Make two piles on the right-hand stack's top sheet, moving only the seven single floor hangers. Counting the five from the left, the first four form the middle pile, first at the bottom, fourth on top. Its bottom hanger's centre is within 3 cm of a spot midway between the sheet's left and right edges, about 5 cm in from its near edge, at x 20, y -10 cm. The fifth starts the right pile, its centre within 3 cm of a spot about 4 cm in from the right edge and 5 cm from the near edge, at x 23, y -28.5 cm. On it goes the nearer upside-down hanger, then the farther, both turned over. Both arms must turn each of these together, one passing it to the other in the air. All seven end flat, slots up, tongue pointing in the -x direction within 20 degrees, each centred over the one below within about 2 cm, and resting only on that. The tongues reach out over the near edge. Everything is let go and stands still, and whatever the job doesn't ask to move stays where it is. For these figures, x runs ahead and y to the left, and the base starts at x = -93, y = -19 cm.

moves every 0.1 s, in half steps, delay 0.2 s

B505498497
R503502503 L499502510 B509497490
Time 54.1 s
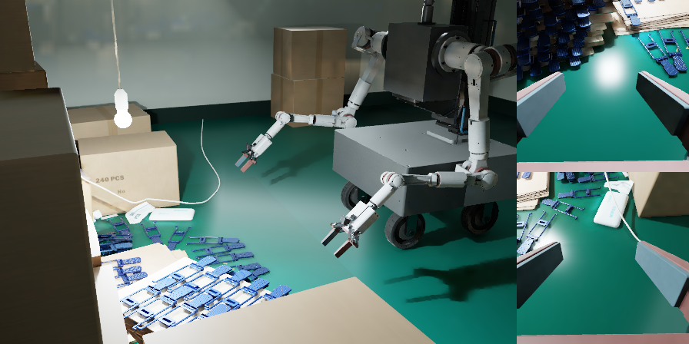C520 R475691784432569474468504595078e610646838 L555695601430565472465502594078e696648649 E500547

R503504503 L499502510 B514495484
R501502503 L498502506 B517493482
R501502504 L498502506 B518493480
R501502503 L498502506 B518492479
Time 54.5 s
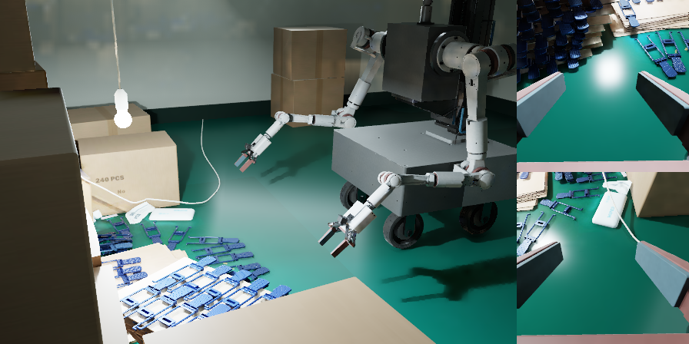C520 R474691786432569475469504595078e609646839 L551695602429565473466502594078e693648648 E500547

L499502504 B518492479
B518492479
B518493479
B518493479
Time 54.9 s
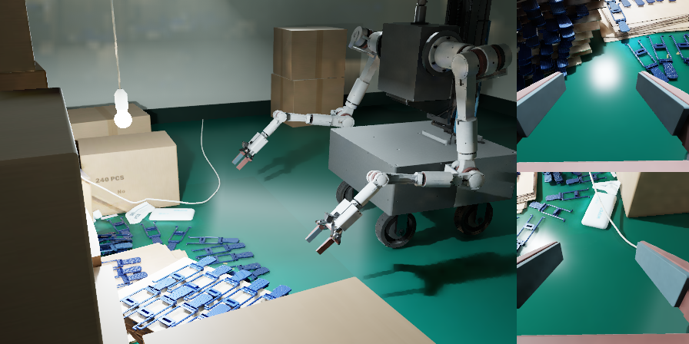C520 R470691794431569477472504596078e608646841 L541695607428565476470502595078e684648648 E500547

B518493479
B518492479
B519492479
B519492479
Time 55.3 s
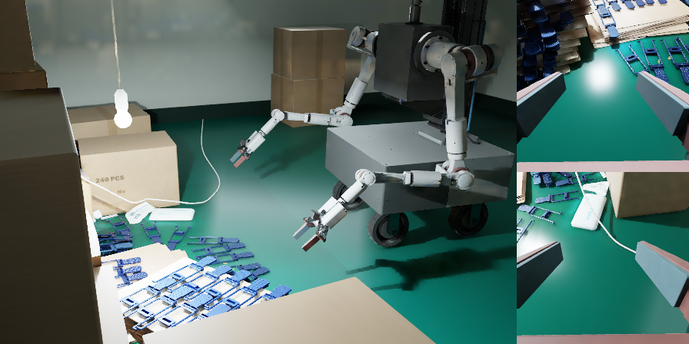C520 R467691802430569480476504597078e606646844 L530695612427565479474502596078e675648648 E500547

B519493479
B519493479
B518493479
B518493479
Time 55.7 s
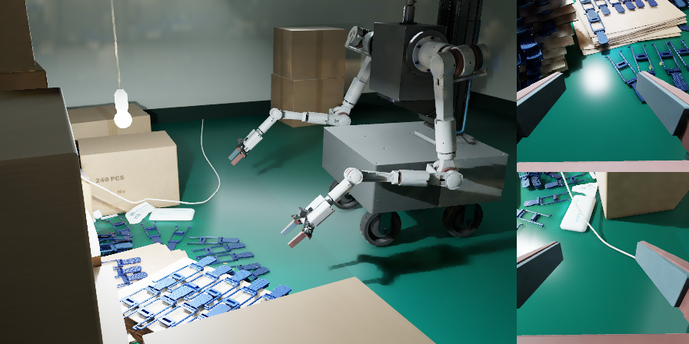C520 R464691810430569483480504598078e605646847 L520695618427565482477502597078e666648648 E500547

B518492480
B518492479
B518492479
B518493479
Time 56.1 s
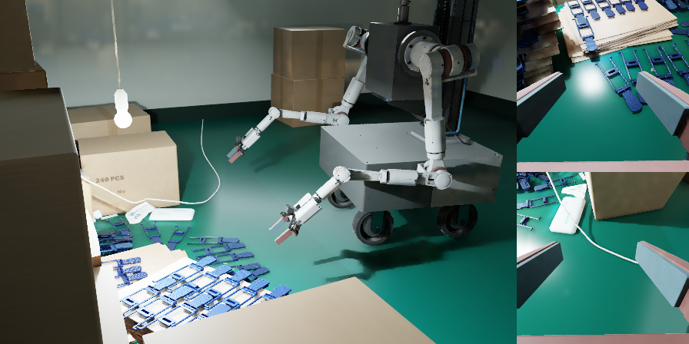C520 R461691818429569486484504599078e604646850 L510695624426565484481502598078e657648649 E500547

B518493479
B519493479
B519493480
B519492479
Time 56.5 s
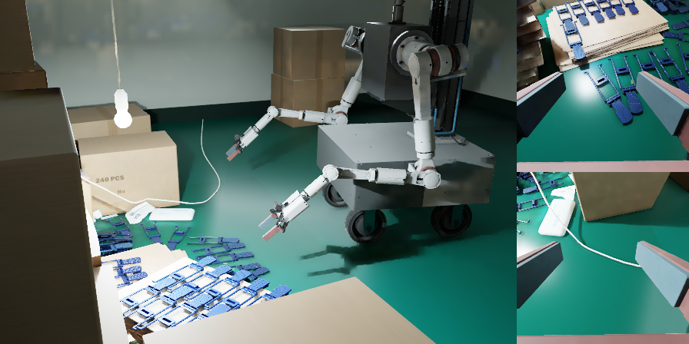C520 R459691827429569488488504599078e602646852 L500695631426565487485502599078e648648650 E500547

B519492479
B518492479
B518493479
B518493479
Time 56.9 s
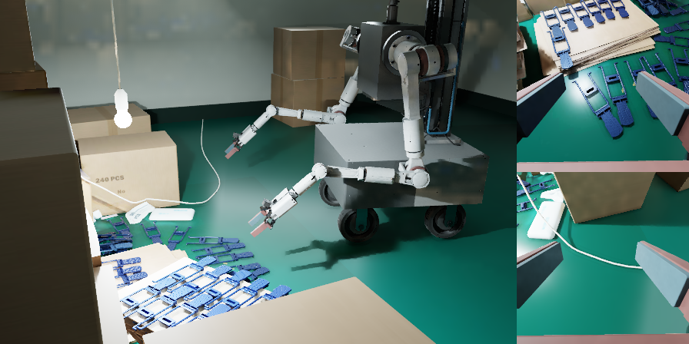C520 R457691835428569491491504600078e601646855 L490695638425565490489502599078e639648651 E500547

B518493479
B518493479
B519493479
B519493480
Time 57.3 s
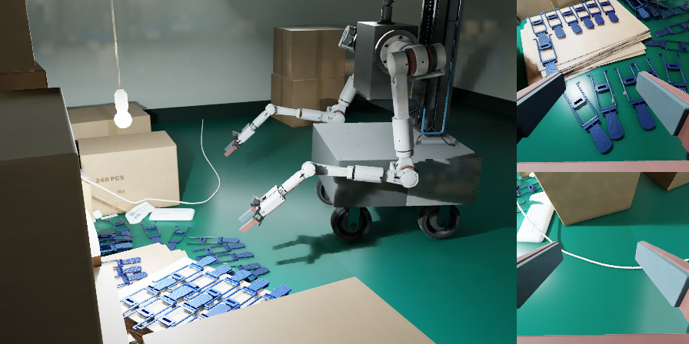C520 R455691844428569494495504600078e600646858 L481695646425565493493502600078e630648653 E500547

B519493479
B519493480
B518493479
B518493479
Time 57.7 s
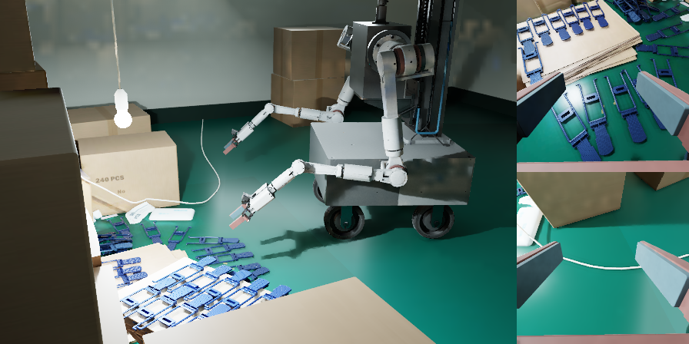C520 R454691852428569497499504600078e599646861 L472695653425565496496502600078e621648655 E500547

B518492479
B518492479
B519493479
B519493479
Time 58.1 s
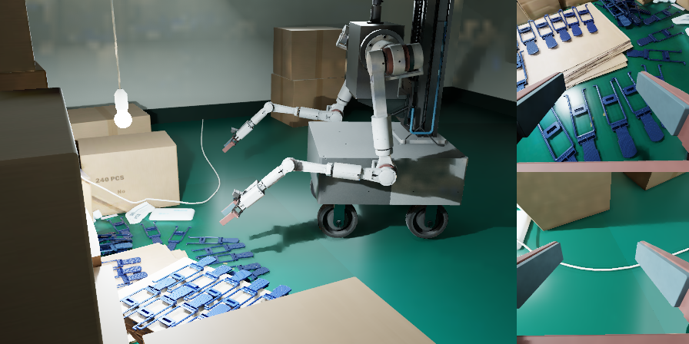C520 R453691861428569499503504600078e598646864 L463695662424565499500502600078e612648657 E500547

B519493479
B519493479
B518493479
B518493479
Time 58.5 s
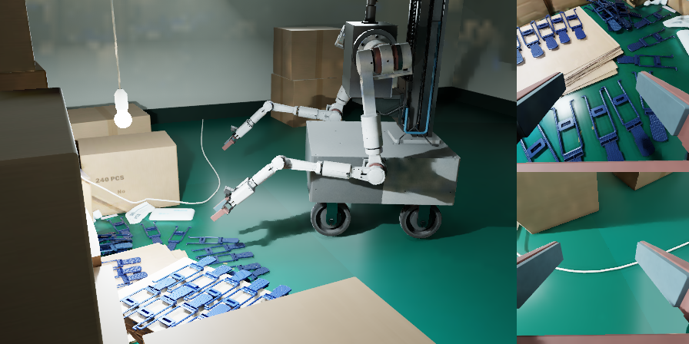C520 R452691869428569502506504600078e598646867 L456695669424565501504502600078e604648659 E500547

B518493479
B518493479
B519493479
B519493480
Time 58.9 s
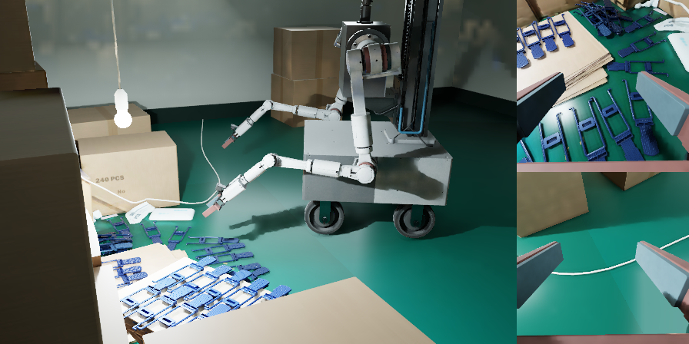C520 R452691879428569505511504599078e597646871 L447695679425565505508502600078e595648663 E500547

B519493479
B519493479
B518493480
B518493479
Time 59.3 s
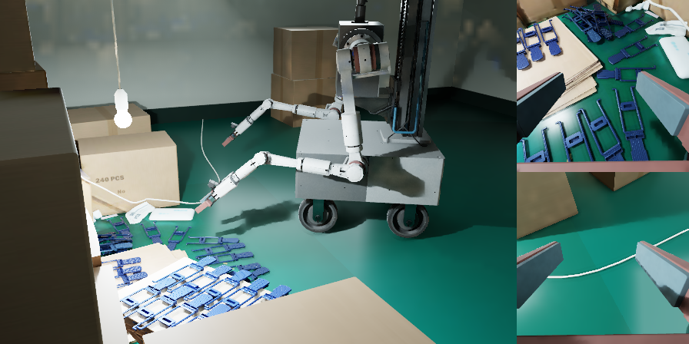C520 R452691887428569508514504599078e597646874 L439695688425565508512502599078e586648666 E500547

B518493479
B518493479
B519493479
B519493479
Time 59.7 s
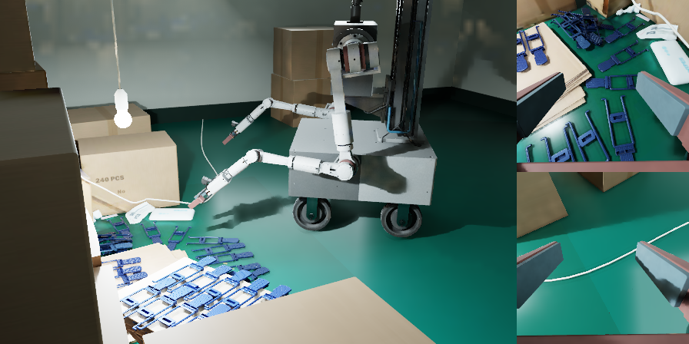C520 R452691896428569511518504598078e597646877 L432695697425565511516502599078e578648670 E500547

B519493479
B519493479
B519493479
B518493479
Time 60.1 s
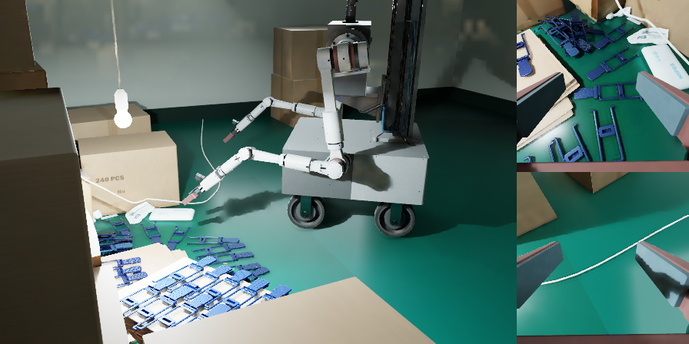C520 R453691904429569513522504598078e596646880 L425695706426565513519502598078e571648673 E500547

B518493479
B518493479
B514495485
B510497491
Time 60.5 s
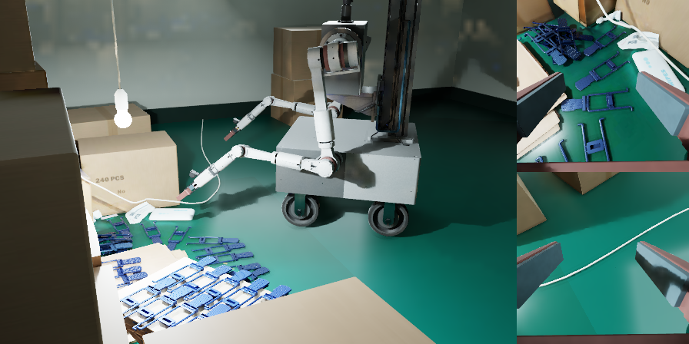C520 R454691914430569516526504597078e596646883 L418695717426565516523502597078e562648678 E500547

B505498495
hold
hold
hold
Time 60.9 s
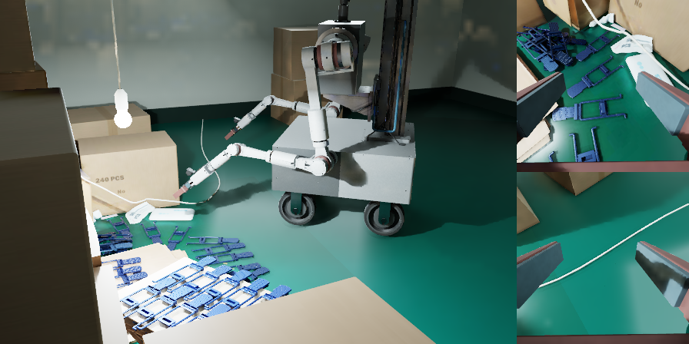C520 R455691918430569518528504596078e597646885 L415695723427565518525502597078e558648681 E501547

hold
E792513
E792513
E747505
E678501
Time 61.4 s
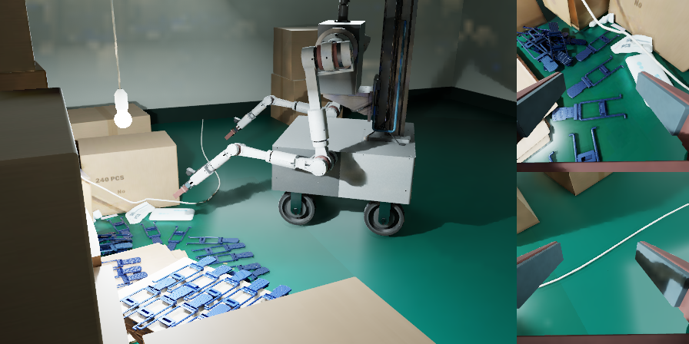C520 R455691918430569518528504596078e596646885 L415695723427565518525502597078e558648681 E509548

E605501
E535500
hold
hold
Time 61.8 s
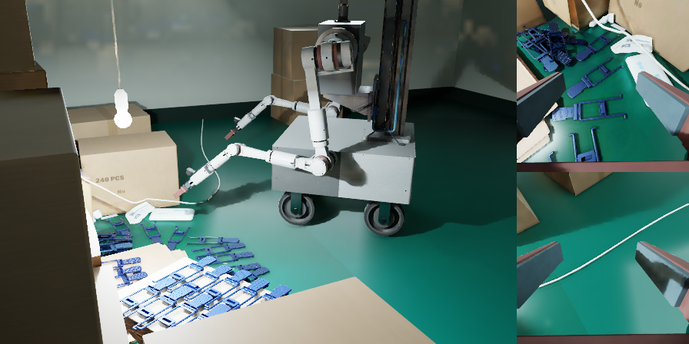C520 R455691918430569518528504596078e596646885 L415695723427565518525502597078e558648681 E558549

hold
L512518475501494496500e507500490
L547562410505480480500e525496464
L594610333508462464500e548488433
L634628268509446457500e567478407
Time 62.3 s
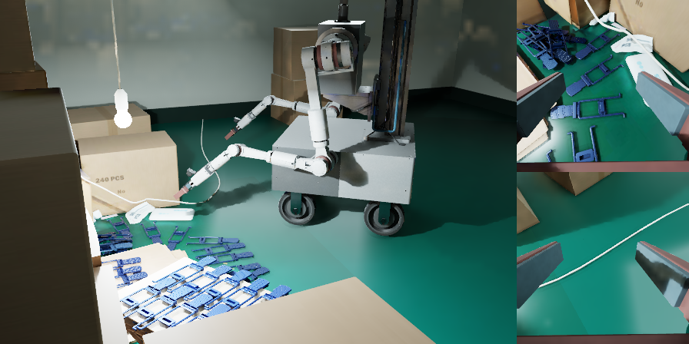C520 R455691918430569518528504596078e597646885 L415696722427566518524500597078e558648680 E558549

L667618235508436453500e576466390
L685590223505430453500e574454383
L679552247502432462500e567446394
L658520279497440470500e558444404
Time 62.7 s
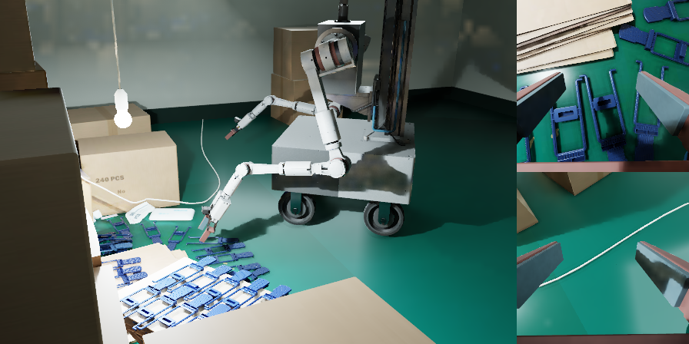C520 R455691919430569518528504596078e597646885 L447724670452588497476491597078e572643660 E558549

L619500340498456479500e541452429
L572494403498474487500e524470459
L524494462498490496500e506488484
L504498496
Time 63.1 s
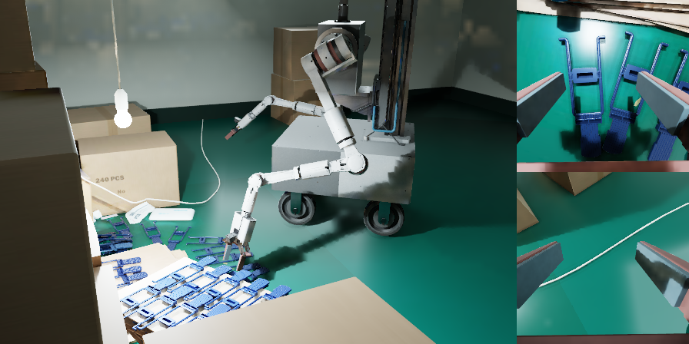C520 R455691919430569518528504596078e597646885 L477728629475595482439499579078e583633642 E558549

hold
hold
hold
L498524496e495506506
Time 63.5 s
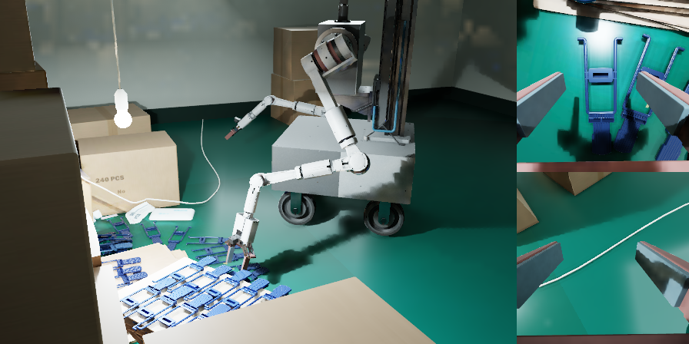C520 R455691919430569518528504596078e597646885 L479728626477595481437500578078e584631640 E558549

L498566490e485514516
L502572489e484514515
L503536497e492508509
L501506501
hold
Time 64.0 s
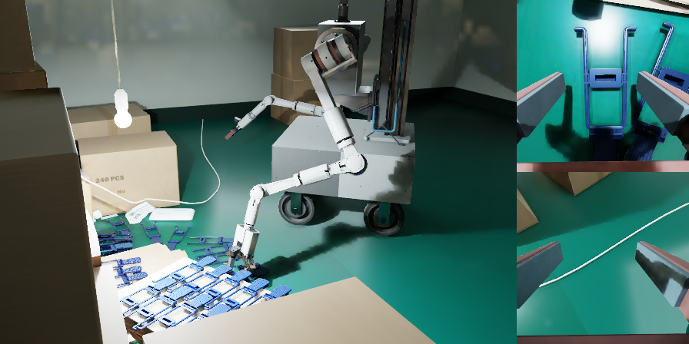C520 R455691919430569518528504596078e597646885 L480738624477595481437500577078e582633642 E558549

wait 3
L497508500
L496516502
L497514500
L499510501
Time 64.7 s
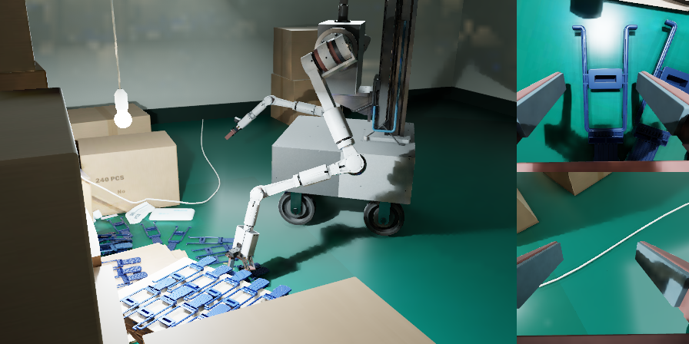C520 R455691919430569518528504596078e597646885 L479740624477595481437500577078e581634643 E558549

L500504500500498500466
L500500500500498500466
L500500500500500500474
L500500500500500500489
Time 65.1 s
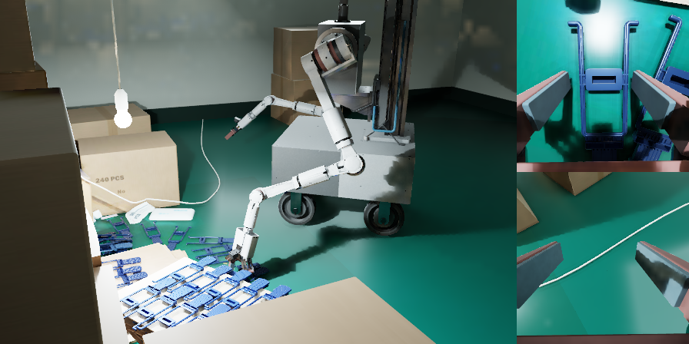C520 R455691919430569518528504596078e597646885 L479741624477595481437500577063e580634644 E558549

L500500500500500500489
L500500500500500500489
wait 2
L500496500
L500492500
L500466500
L500440500
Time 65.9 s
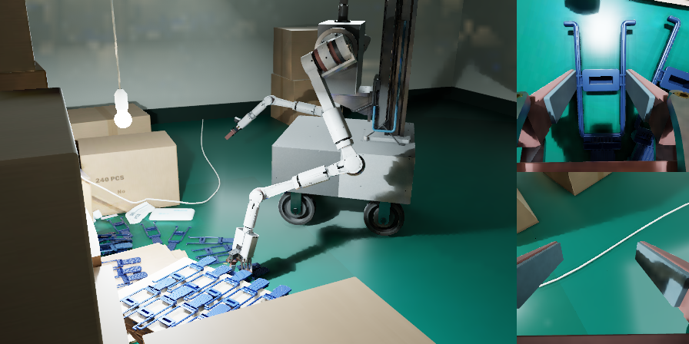C520 R455691919430569518528504596078e597646885 L479741625477595481437500577055e580634644 E558549

L499432499
L499432499
L500464500
L499490499
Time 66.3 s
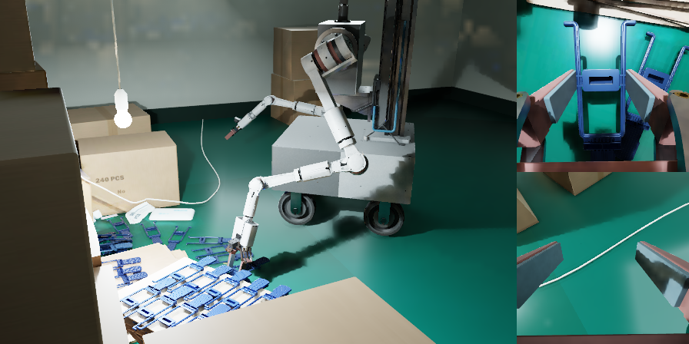C520 R455691919430569518528504596078e597646885 L479729626477596481437500577055e583632641 E558549

hold
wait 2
L492502500499502499490e492504503
L463508499499506499490e465516511
L425512499499512499490e430526520
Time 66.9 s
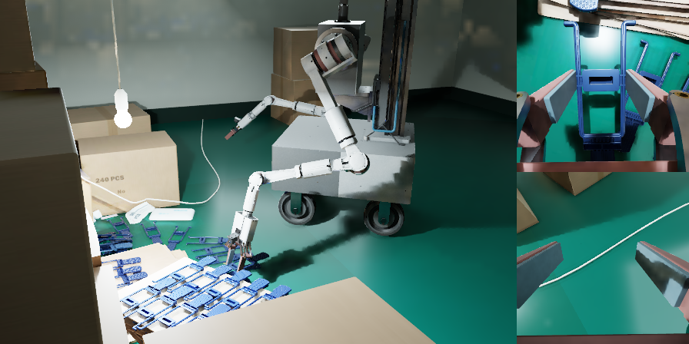C520 R455691919430569518528504596078e597646885 L478726625477595481436500577055e582632641 E558549

L392510502498516496490e395532529
L376506505500520494490e373528535
L355494516503524497490e357518540
L345482524503524497490e346506543
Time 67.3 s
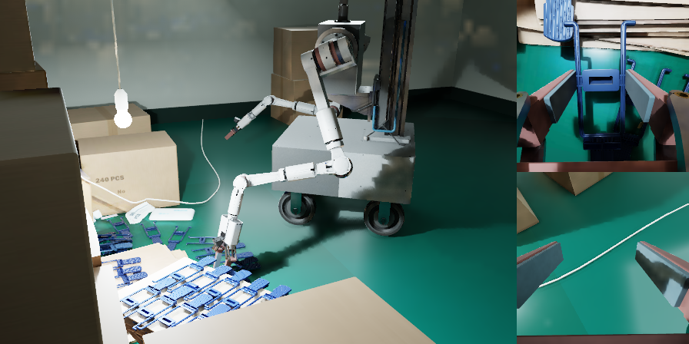C520 R455691919430569518528504596078e597646885 L463729624478596482445504584055e567636645 E558549

L351470529504524498490e352492540
L365464531506524497490e363480537
L383460533507522498490e380472533
L411462529506516500490e412474525
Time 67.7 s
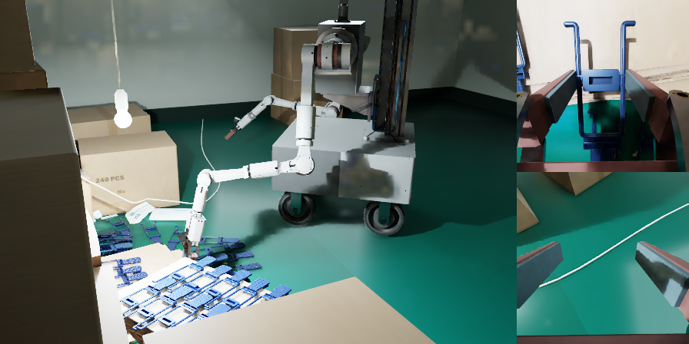C520 R455691919430569518528504596078e597646885 L433726629479597488463503593055e537637653 E558549

L444472517503508500490e447482514
L480490506e482492505
L494496500
hold
